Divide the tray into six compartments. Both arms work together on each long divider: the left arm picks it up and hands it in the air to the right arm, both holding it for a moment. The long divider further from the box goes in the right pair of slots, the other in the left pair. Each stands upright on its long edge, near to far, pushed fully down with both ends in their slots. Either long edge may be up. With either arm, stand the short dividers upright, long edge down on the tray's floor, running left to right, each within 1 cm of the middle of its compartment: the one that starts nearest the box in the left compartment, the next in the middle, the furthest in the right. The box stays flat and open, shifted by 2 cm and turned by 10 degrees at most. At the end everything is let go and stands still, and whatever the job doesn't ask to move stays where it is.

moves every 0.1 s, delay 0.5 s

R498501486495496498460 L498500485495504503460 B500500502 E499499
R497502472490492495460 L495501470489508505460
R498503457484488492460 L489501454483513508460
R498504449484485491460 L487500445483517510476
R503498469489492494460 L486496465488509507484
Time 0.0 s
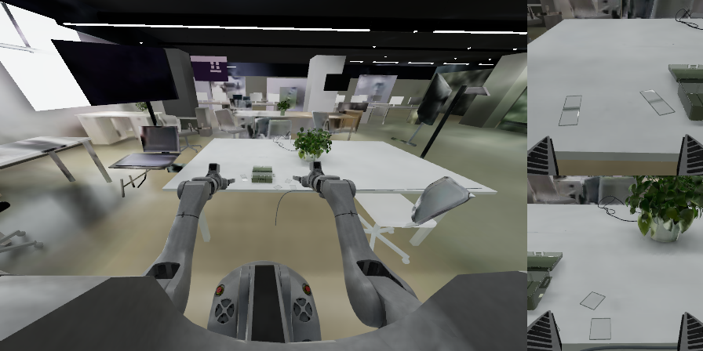C531 R566617442501543590600500499119e555596285 L446622440497546589600499503119e438596283 E500530

R504499467487492493478e602465519 L485498464486508508500e410424509
R495503453480488492493e623441528 L483500449479512511500e406392515
R506504431472484486500e639415534 L473500427472517515500e405359518
R515506409466481482500e641391536 L461501408467520519500e415337517
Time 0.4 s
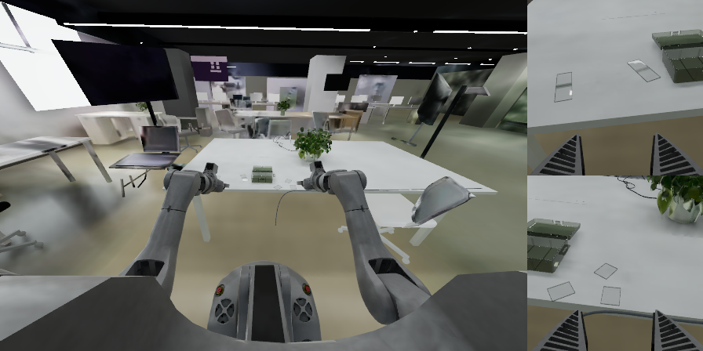C531 R564619429493557582599494513054e563596286 L446624426507561579599505488061e428592284 E500530

R525509390460479479500e636370537 L445501392462521521500e431324516
R539511375455478476500e625352537 L428499384460519522500e451322513
R555512365452479474500e608339535 L411492388461513521500e473334507
R571509362451481473500e589331532 L414487389462510519500e492350505
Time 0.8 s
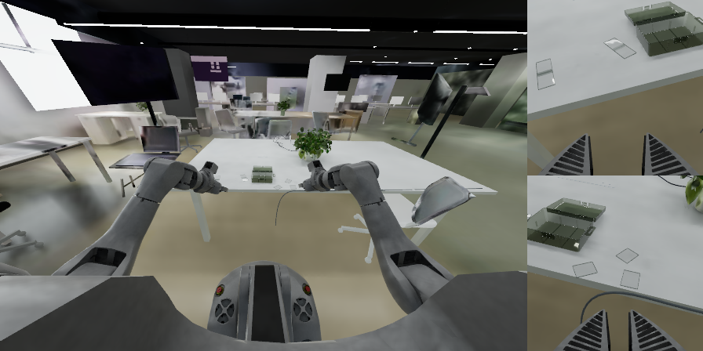C531 R557619423486563576596492525020e578593289 L450624417514569571596508473050e409578287 E500530

R585500371455485473500e565333525 L420488388463500515500e504369503
R583493378457486475500e541342520 L422489387463492513500e511387501
R572489388462482477500e523360515 L425492403470477508500e507413493
R562483402468478479500e510382512 L431493423479465505500e501435486
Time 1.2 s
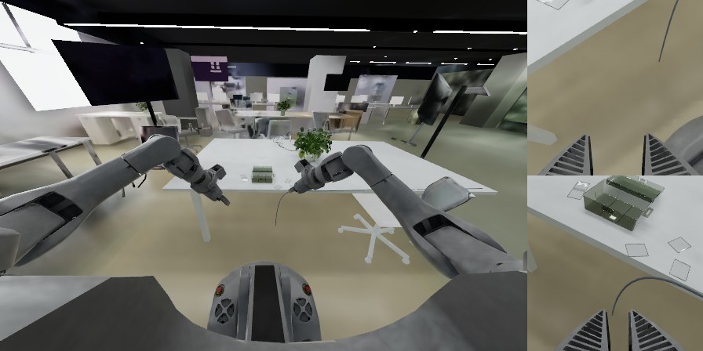C531 R541622409476577559585487551020e597577299 L454629395516588544581514443050e394544296 E500530

R549479425477473482500e504403506 L441494450488457503500e494456480
R531476451486469486500e499422502 L455496474496455502500e489475477
R511480471493466492500e498440499 L467501488500457502500e487490476
R497484484498464496500e498454497 L476505495502463501500
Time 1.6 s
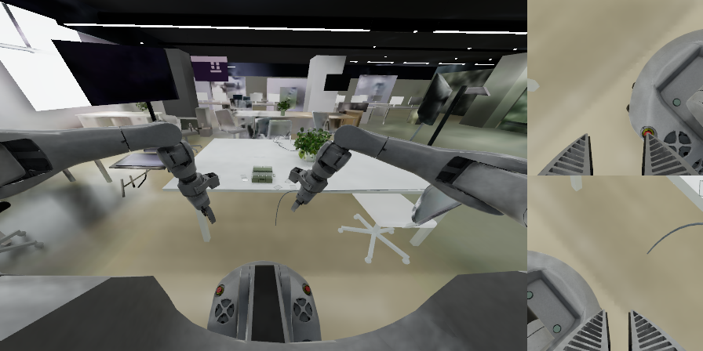C530 R544628382485595527565489575020e610547310 L442633369505599514575505434050e394517301 E500530

R489487494500471499500 L486506498502473500500
R488492498501479500500 L491506495501480499500
R493496500501489500500 L495503497501489500500e497497493
R496497500501497501500 L499501499501496500500e501494498
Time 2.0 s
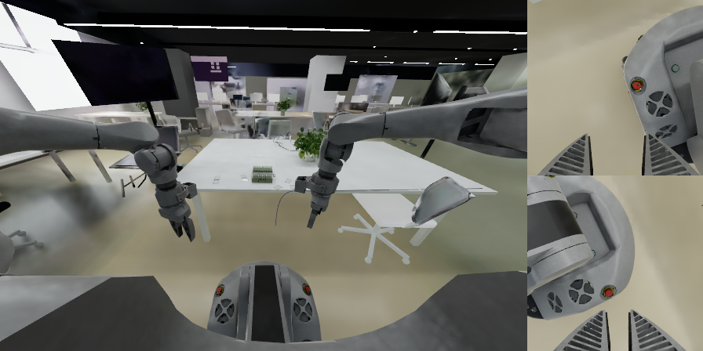C530 R555627359498600501538500592020e612522313 L425635349500600498597500474050e393505296 E500530

R499498501 L503495506
R500499502 L502497503
R499499502 L502499501
R499499502
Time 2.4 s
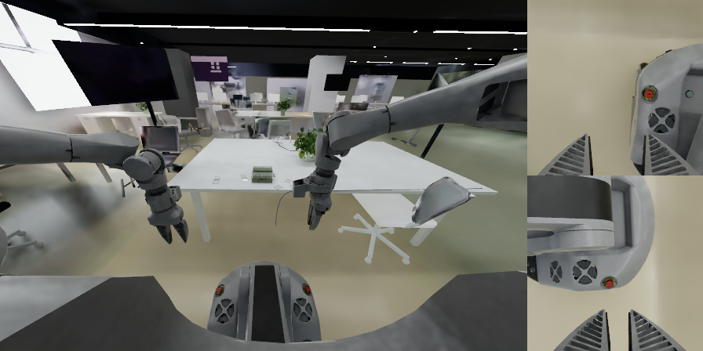C530 R553624356500600499504501600020e611511312 L419638346499600499600501509050e389506289 E500530

hold
hold
hold
hold
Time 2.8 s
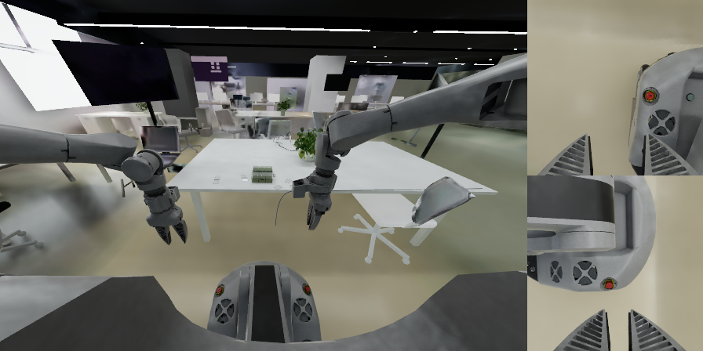C530 R553624356500600500503500600020e612510312 L419637347499600500599501512050e389505289 E500530

hold
B505500500
B510500500
B515500501
B519500501
B521500500
B522500500
B522500500
B522500500
B522500500
B522500500
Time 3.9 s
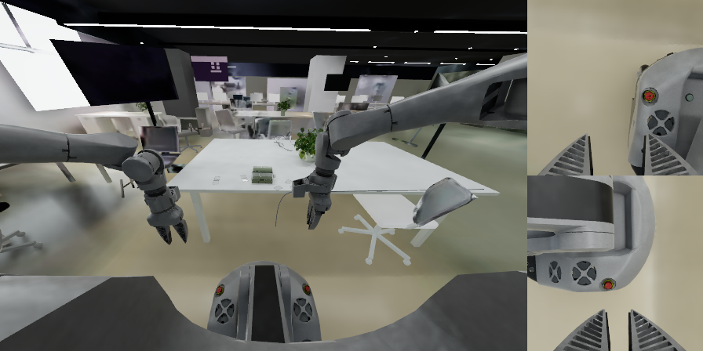C530 R547617356500600500502500600020e606504312 L413631347499600500599501512050e384498289 E500530

B521500500
B521500500
B521500500
B521500500
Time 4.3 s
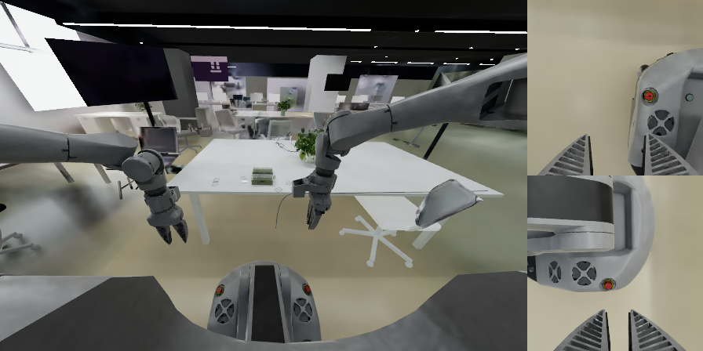C530 R549620355500600500502500600020e608506311 L416633346499600500599501512050e386501288 E500530

B522500500
B522500500
B522500500
B522500500
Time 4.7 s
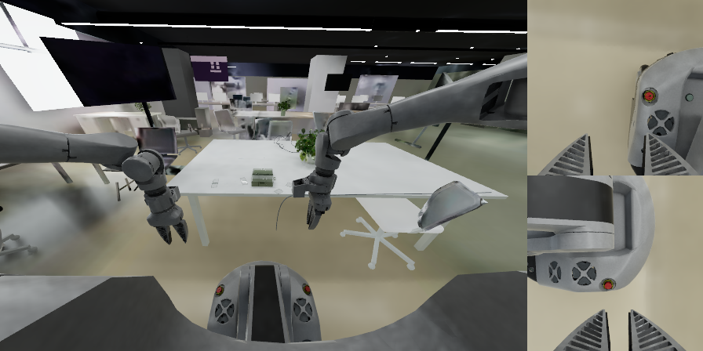C530 R551622361500600500502500600020e610509318 L418636351499600500599501512050e388503293 E500530

B522500500
B522500500
B522500500
B522500500
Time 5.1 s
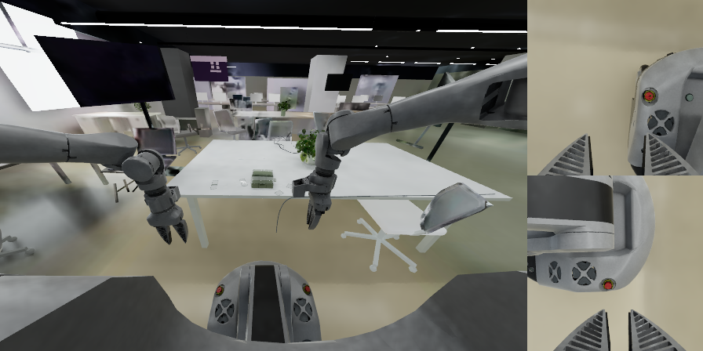C530 R550619356500600500501500600020e609506313 L416633346499600500599501513050e387500287 E500530

B521500500
B521500500
B521500500
B521500500
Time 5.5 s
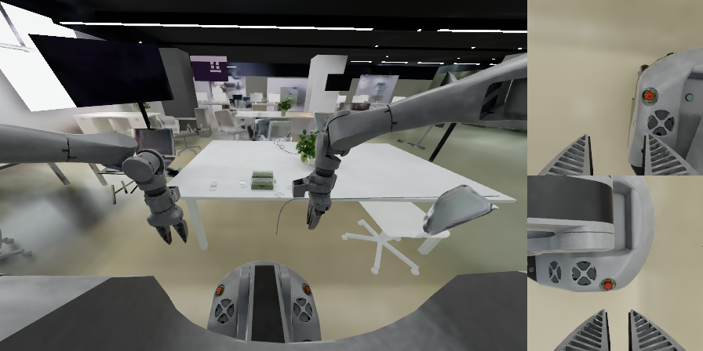C530 R550617359500600500502500600020e610504316 L417631350499600500599501512050e387498292 E500530

B522500500
B522500500
B522500500
B522500500
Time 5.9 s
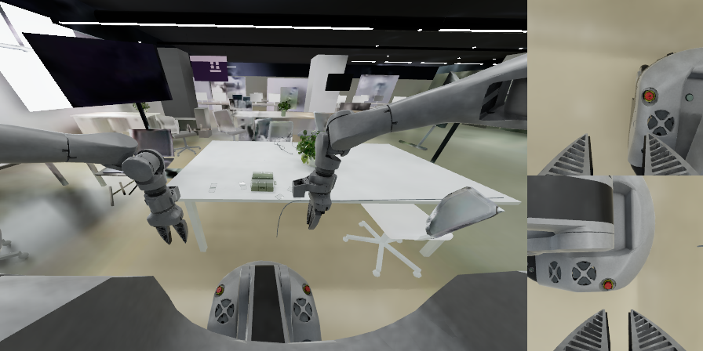C530 R546620356500600500502500600020e605506312 L412633346499600500599501512050e382500288 E500530

B522500500
B522500500
B522500500
B521500500
